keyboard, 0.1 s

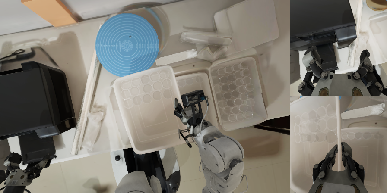R 139 540 -33, -36 70 62, 93 25 27, 7. L -458 514 -249, 2 60 80, 100 0 -3, 120. Camera 710, 0 100 -4, 100 0 0

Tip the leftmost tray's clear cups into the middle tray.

R> d7 r1 w4 i1 q1 x7
